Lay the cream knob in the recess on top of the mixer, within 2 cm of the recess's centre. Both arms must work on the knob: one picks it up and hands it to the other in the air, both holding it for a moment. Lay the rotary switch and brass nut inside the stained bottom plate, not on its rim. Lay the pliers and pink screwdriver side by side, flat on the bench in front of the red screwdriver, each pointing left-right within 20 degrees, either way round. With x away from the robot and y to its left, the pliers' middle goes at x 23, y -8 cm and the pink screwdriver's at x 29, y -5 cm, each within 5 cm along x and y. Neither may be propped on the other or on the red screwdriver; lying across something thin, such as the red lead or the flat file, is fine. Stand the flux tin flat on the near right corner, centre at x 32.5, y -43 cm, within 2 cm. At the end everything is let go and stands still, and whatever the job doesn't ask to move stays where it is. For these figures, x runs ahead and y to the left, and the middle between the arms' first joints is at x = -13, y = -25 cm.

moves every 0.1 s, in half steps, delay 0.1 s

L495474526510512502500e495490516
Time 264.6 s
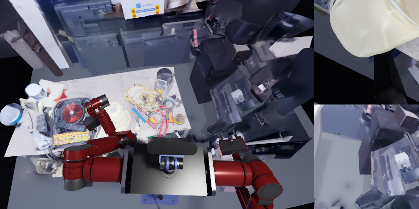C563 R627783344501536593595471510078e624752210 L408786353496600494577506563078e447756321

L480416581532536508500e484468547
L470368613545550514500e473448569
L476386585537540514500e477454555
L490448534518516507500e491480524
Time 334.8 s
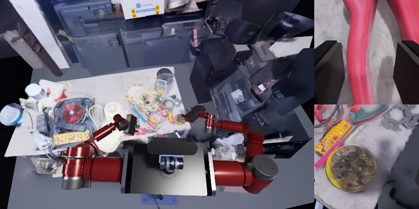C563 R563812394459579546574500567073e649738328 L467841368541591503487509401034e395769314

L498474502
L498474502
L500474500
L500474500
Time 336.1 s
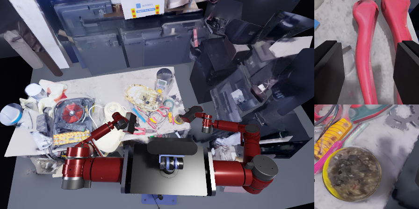C563 R559820396459579545574501567073e642740330 L467833368541591503487509401034e393767315

R447566513e422528506
R449552511e426524500
R458536508502498500500e440518497
R470520502e464510498
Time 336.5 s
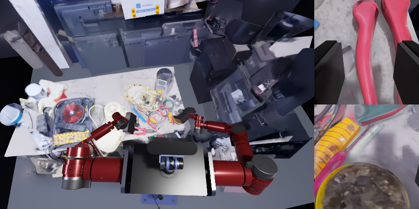C563 R549833400459579545574501567073e627745331 L467833368541591503487509401034e393767315

R488508499e486504499
hold
hold
hold
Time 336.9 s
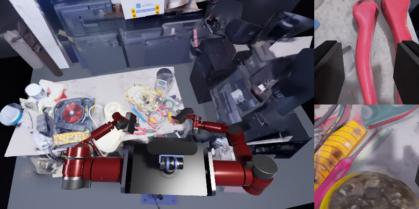C563 R546835400458579545574500567073e623747331 L467833368541591503487509401034e393767315

hold
R498504504502500500460
R496508506502500500460
R494510504500500500460
R494510506500500500463
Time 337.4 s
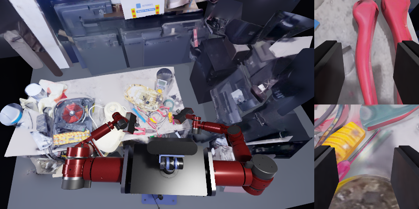C563 R546836401458578546574500567031e622747330 L467833368541591503487509401034e393767315

R494510506500500500477
R494510506
R494512506
R494512508e474508493
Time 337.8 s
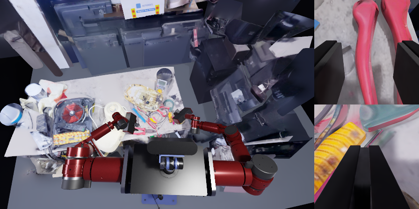C563 R545838402458578546574500567000e617748330 L467833368541591503487509401034e393767315

R492518510e464508492
R488522507
R492512504
R506502494
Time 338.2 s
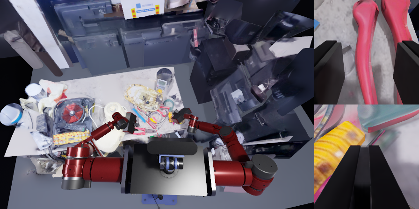C563 R543842404458579546574500567000e612749329 L467833368541591503487509401034e393767315

R517500485
R523502481
R517502485
R517502485
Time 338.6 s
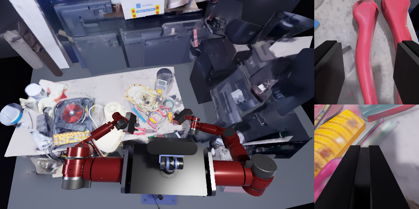C563 R546842401458578546574500568000e617751327 L467833368541591503487509401034e393767315

R519502483
R521502481
R517502487
R517502487
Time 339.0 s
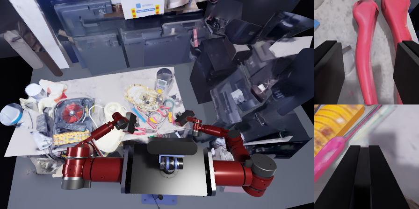C563 R549842398458578546574500568000e624754325 L467833368541591503487509401034e393767315

R519502483
R521502483
R517502485
R508490494
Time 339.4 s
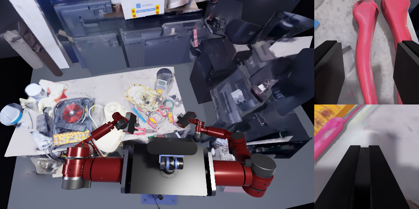C563 R553842394458578546574500568000e629755323 L467833368541591503487509401034e393767315

R500478500
R498472504
R498476504
R500476504500500500526
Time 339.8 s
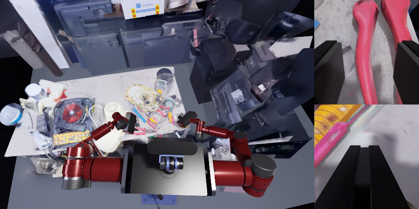C563 R553838394458579546574500567000e632754323 L467833368541591503487509401034e393767315

R500474502500500500526
R500472502500500500513e510498499
R502478500e508500496
R500490498
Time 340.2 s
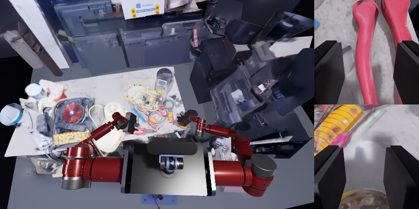C563 R553832394459579545574500568027e634752324 L467833368541591503487509401034e393767315

hold
hold
hold
R496502500500502500500e494502500
R488510497500510498500e480512495
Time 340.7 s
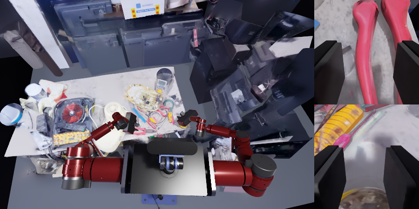C563 R553832394459579546574500567027e633753324 L467833368541591503487509401034e393767315

R480518493498518496500e461526486
R471520487498524496500e447536477
R463518482500532498500e435540469
R461516478502538500500e426540460
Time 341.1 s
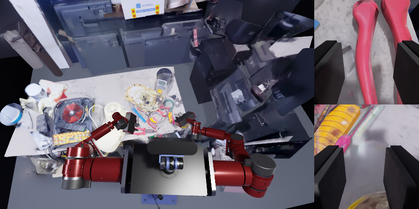C563 R550835393470580552584497553027e625758320 L467833368541591503487509401034e393767315

R463508476504542502500e424538456
R465502470506544504500e424532452
R470496468506542506500e432526453
R478492469506536508500e442520455
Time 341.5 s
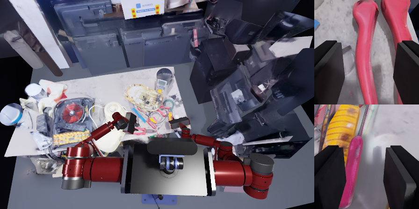C563 R545836389488577563598497522027e610765311 L467833368541591503487509401034e393767315

R483492475506526506500e458514464
R489496481504516504500e473506479
R492498492502506502500e490502494
hold
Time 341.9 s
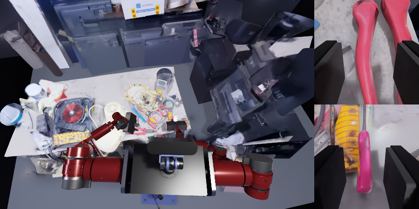C563 R542834385497574567600500504027e602768305 L467833368541591503487509401034e393767315

hold
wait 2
R500512500
R500524500500498500500
R502526500
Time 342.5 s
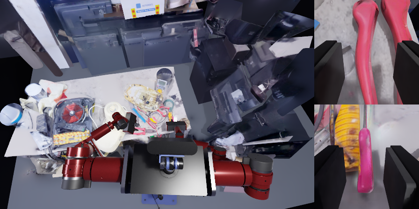C563 R542836385497574567600500505027e601768304 L467833368541591503487509401034e393767315

R502524500
R500524500
R500522500500498500500
R500516500
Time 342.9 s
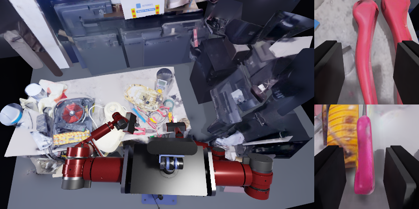C563 R542841385496574567600500505027e600768304 L467833368541591503487509401034e393767315

R502512500
R500510498
R500506498500500500474
R500502500500500500474
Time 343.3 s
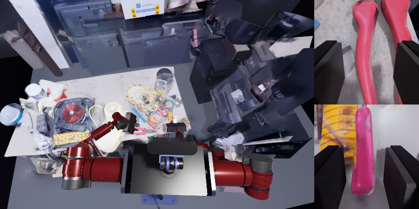C563 R542844385496574567600500506020e599768303 L467833368541591503487509401034e393767315

R500500500500500500489
R500500500500500500489
R500488500498500500489
R500476500
R498476502
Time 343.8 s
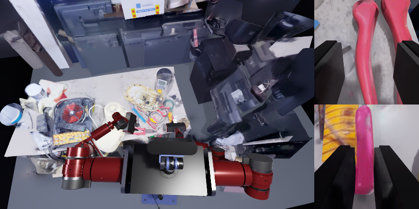C563 R542842385496575566600500506012e600768304 L467833368541591503487509401034e393767315

R500478502
R500474500
R500476500
R500490502
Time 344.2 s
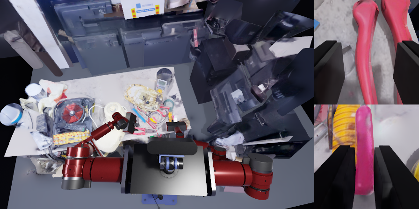C563 R542837385496575566600500506012e602768304 L467833368541591503487509401034e393767315

hold
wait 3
L519480511506508500500e511494515
L568430539522532501500e541476552
L615374566540556504500e574450590
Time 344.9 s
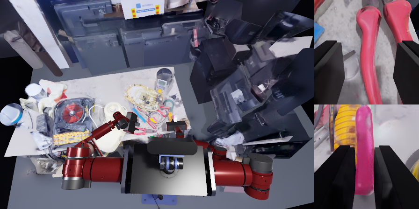C563 R542836385496575566600500506012e602768305 L470829370541591504480513403034e396765319

L633342571550566510500e589428603
L619346558549560512500e586420590
L578392536534538508500e557442555
L529454513514514505500e523476521
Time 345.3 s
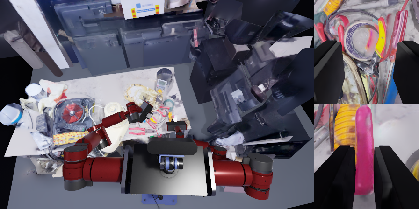C563 R542836385496575566600500506012e602768305 L494800382538591516441538429034e411753336

L508490502
hold
hold
hold
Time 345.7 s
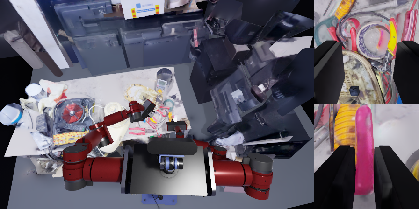C563 R542836385496575566600500506012e602767305 L496797383538591518438539433034e414751338

R482480505506488496490e504496508
R435432517520462491490e509486528
R389388516535436482490e513472551
R372378492543420474490e517460563
R384398462542420470490e519456561
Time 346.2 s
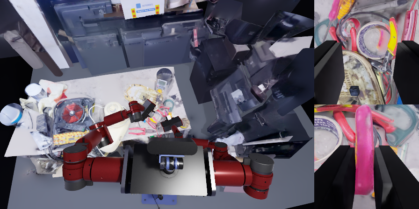C563 R524819387477562575590486540012e604763312 L496797383538591518438539433034e414751338

R418432450536434470490e515460551
R456464462521458481490e512474533
R487488487506486494490e507490512
hold
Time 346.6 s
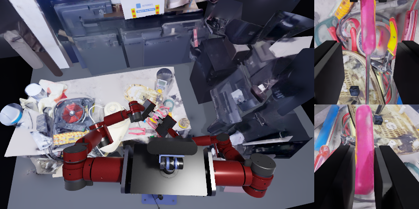C563 R509806378456553572563461567012e607757321 L496797383538591518438539433034e414751338

hold
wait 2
L508520504e506506496
L523560511e521514489
L524566509e525516487
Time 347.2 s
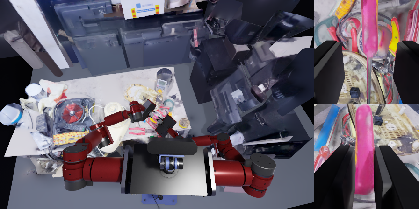C563 R509806378456553573563461567012e607757321 L498800385538591519438540433034e415751338

L510532501e512508493
L502506498
hold
hold
